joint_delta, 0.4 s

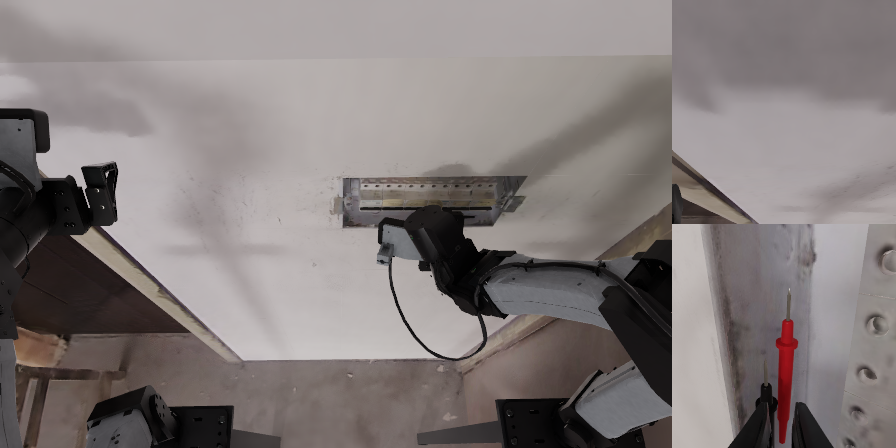R joints 42 97 37 13 32 -60, 336 -129 33, 78 -2 -63, 63 0 78, 13. L joints 18 52 66 -48 15 11, 278 355 309, 84 0 -54, 0 -100 -1, 98. Camera -23 42 790, 42 0 -91, -2 -100 -1

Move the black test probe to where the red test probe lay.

R499525501526499499499
